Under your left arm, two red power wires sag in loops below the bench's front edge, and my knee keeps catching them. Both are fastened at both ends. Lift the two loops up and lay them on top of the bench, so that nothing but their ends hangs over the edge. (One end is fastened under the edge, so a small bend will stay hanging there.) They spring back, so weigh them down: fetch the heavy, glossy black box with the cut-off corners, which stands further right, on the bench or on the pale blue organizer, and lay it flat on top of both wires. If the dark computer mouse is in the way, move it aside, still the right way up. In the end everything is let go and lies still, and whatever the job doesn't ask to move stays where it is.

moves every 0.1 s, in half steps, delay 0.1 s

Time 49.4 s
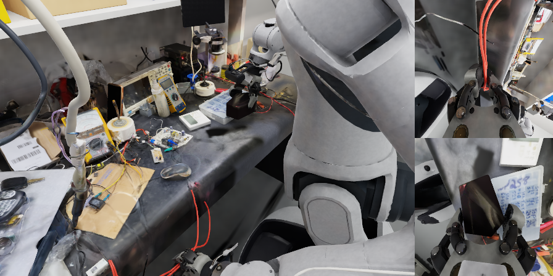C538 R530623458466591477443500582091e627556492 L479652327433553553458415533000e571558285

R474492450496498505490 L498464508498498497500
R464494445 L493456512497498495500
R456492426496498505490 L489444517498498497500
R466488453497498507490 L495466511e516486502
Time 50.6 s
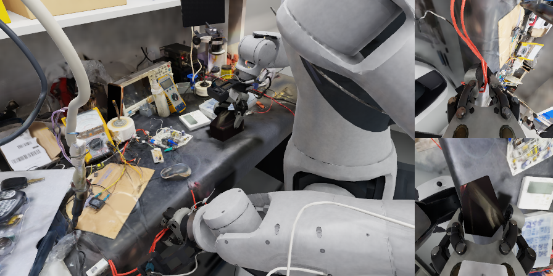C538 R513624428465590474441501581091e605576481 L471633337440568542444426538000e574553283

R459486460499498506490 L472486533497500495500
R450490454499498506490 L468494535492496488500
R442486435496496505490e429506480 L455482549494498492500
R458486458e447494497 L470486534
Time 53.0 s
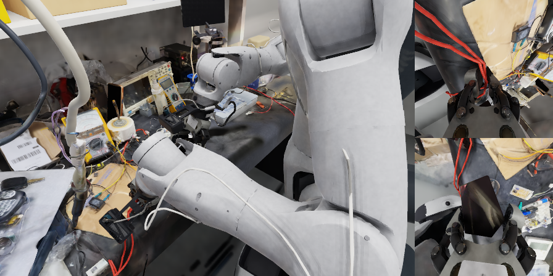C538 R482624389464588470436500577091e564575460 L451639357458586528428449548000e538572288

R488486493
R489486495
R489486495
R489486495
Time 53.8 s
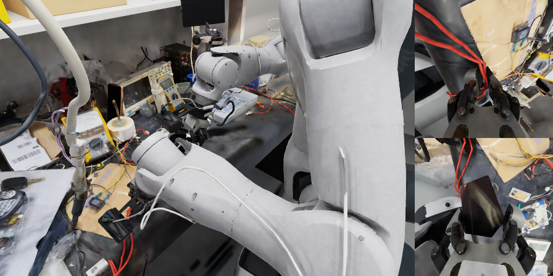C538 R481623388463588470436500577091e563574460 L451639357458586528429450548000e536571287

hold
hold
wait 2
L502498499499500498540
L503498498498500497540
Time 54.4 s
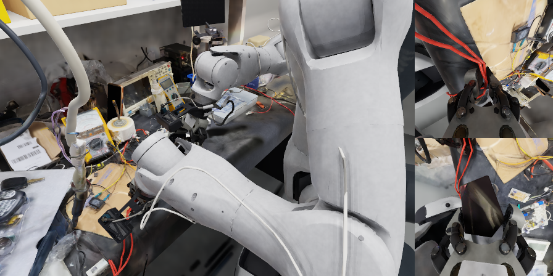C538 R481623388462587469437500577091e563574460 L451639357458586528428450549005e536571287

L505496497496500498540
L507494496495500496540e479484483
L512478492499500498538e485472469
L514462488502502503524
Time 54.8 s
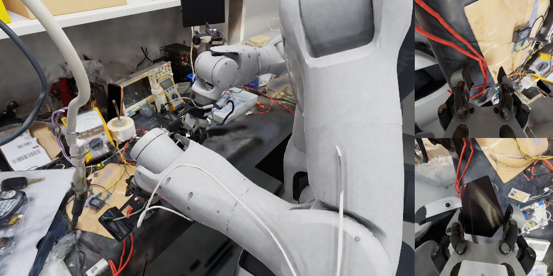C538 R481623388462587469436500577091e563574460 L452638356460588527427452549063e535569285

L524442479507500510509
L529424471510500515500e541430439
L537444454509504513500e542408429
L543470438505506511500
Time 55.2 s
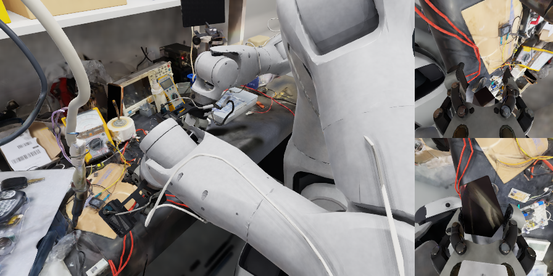C538 R481623388462587469436500577091e563574460 L454626354453582532431443545079e539561277

L545488437503506508500
L542496436504506507500
L541502432504506507500
L540510430502504506500
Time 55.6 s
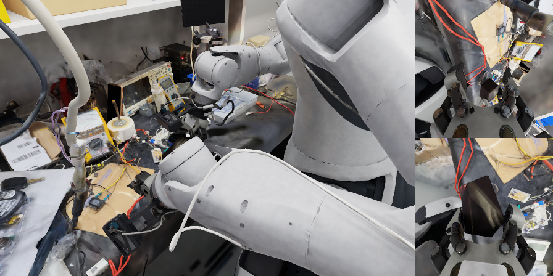C538 R481623388462587469436500577091e563574460 L462620343447574541441433545079e550543268

L529512450
L523510458500500500500
L520502465502502503500
L521508460501500502500
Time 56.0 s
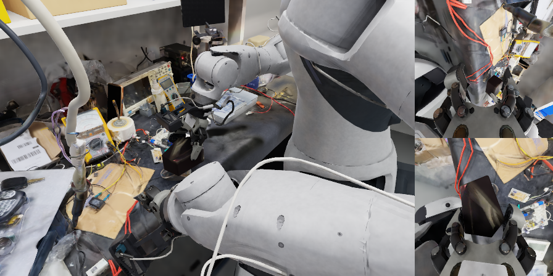C538 R481623388462587469436500577091e563574460 L466620334445571544445429545079e557535266

L520506468
L514506471500500500500
L512504478e528500510
L512506478498500501500e529504512
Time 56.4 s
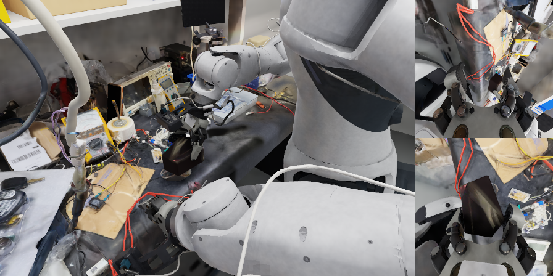C538 R481623388462587469436500577091e563574460 L469620330445569546447428544079e561531266

L508502480
L508502480500500500500
L509504482
L507506486e517504508
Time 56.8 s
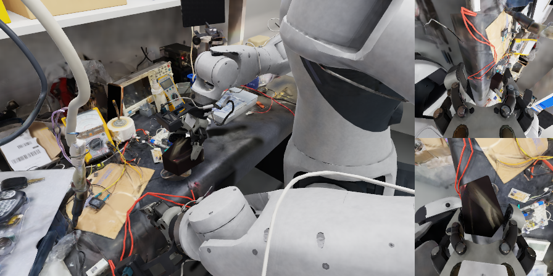C538 R481623388462587469436500577091e563574460 L471620327444568547448427544079e564531268

L506504491e516508509
L500502493
L499502496
L501502494
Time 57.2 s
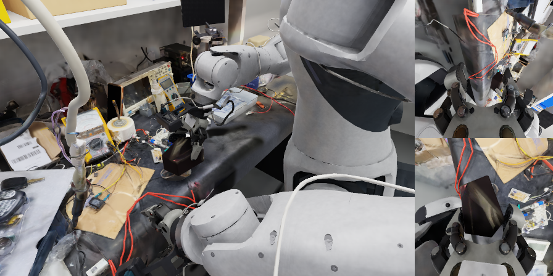C538 R481623388462587469436500577091e563574460 L471620326444568547448427544079e566532269

L501504494
L502504496
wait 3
R487496477
R472492454
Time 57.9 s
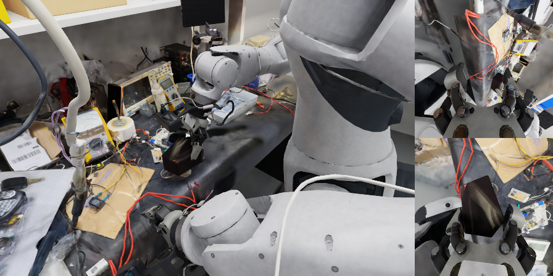C538 R480623388463587469437500577091e562574459 L471620325444569546448427544079e566532269

R462488436
R461488434
R461488434500498500490
R461490434
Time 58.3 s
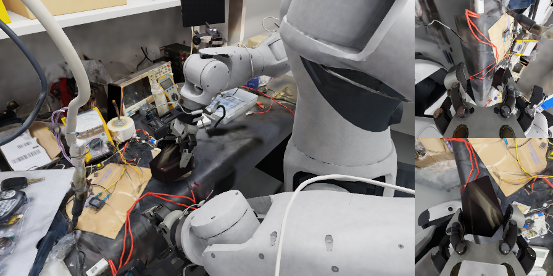C538 R473621377463587469437500577091e555571449 L471621325444569546448427544079e566532269

R460492433
R461492434
R469516449
R476540463
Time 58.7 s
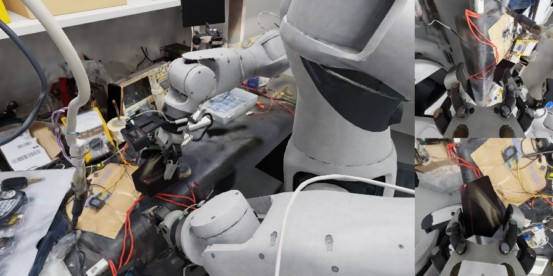C538 R465620365462587468436501577090e548566437 L471621325444569546447427544079e566532269

R490536485
R498534494e494492487
R499536496e494494492
R499540503
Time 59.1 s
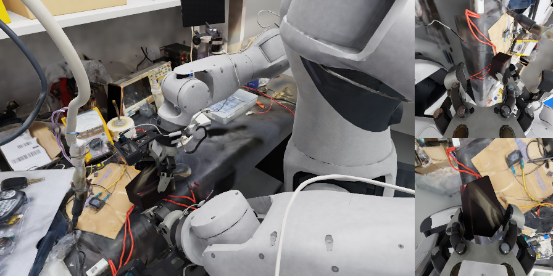C538 R462626361462587468436501577090e547564431 L471621325444569546447427544079e566532269

R499524503
R502518496
R501520494
R503524498
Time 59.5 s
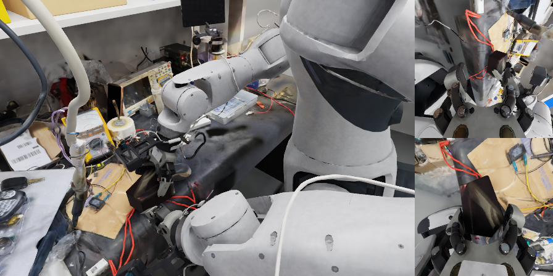C538 R461631362462587468436500577090e546564430 L471621325444569546447427544079e566532269

R502520499
R502516499
R502516496
R502518496
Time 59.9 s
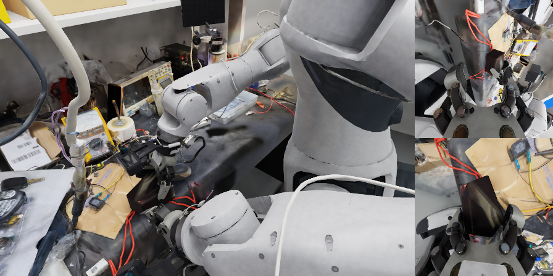C538 R461634362462587468436501577091e547564429 L471621325444569546447427544079e566532269

R503518498
R504514502
R506514506
R506514506
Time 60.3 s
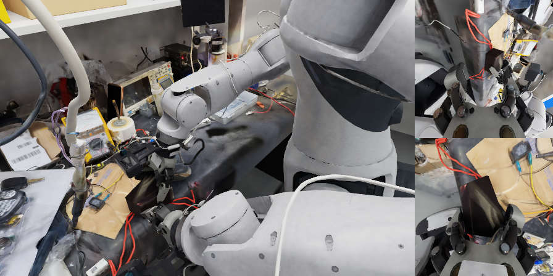C538 R460634361462587468436501577091e546564428 L471621325444569546447427544079e566532269

R506514506
R506514506
R506514506
R507514507
R507514507
R507514507
R507514507
R507514507503498498524
R507514507503498498524
R507512507503500498521
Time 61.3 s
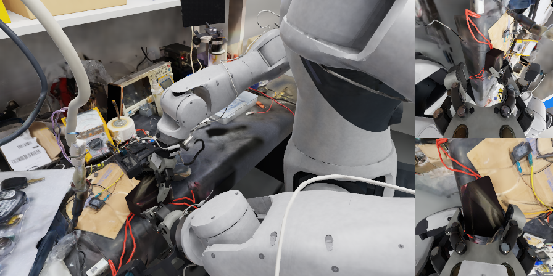C538 R460635361462587468435500576101e546564428 L471621325444569546447427544079e566532269

R503508505502500499505
R502504503
hold
hold
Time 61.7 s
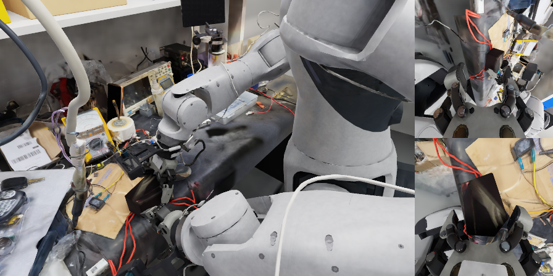C538 R461636362463587468435500576113e547564428 L471621325444569546447427544079e566532269

R509482506
R516464513
R522444522
R525430527
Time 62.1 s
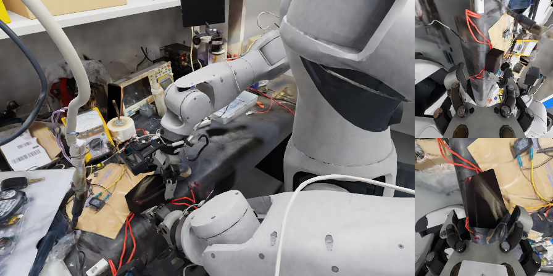C538 R464632364463588469435500576113e548566433 L471621325444569546447427544079e566532269

R534420530
R540414531
R541412533
R542412535
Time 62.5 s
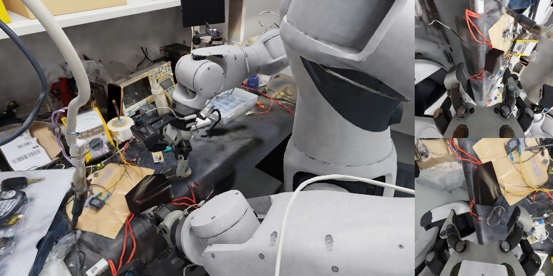C538 R472616369464588469435500576113e550567444 L471621325444569546447427544079e566532269

R523446521
R503480508e495488518
Re494490509
hold
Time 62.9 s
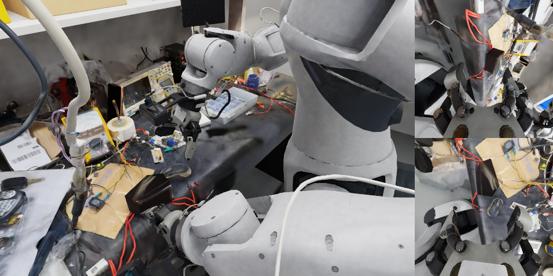C538 R476608373463587468435500576113e550567451 L471621325444569546447427544079e566532269

hold
hold
hold
hold
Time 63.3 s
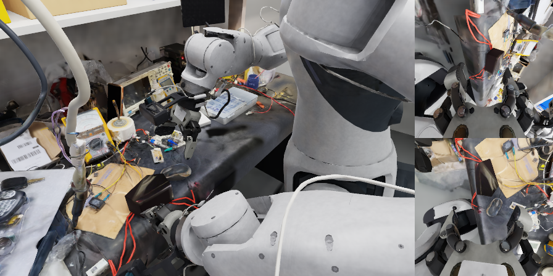C538 R476607373463587468435500576113e550566451 L471621325444569546447427544079e566532269

hold
hold
hold
hold
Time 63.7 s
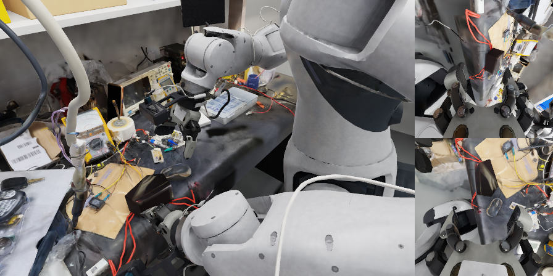C538 R476607373463587468435500576113e550566451 L471621325444569546447427544079e566532269

hold
hold
hold
hold
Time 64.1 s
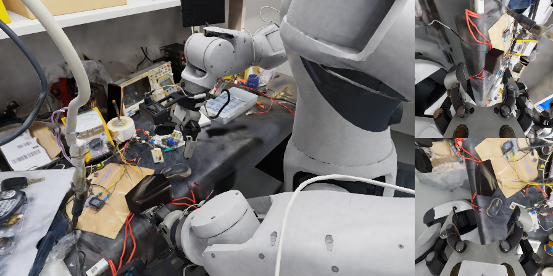C538 R476607373463587468435500576113e550566451 L471621325444569546447427544079e566532269

done
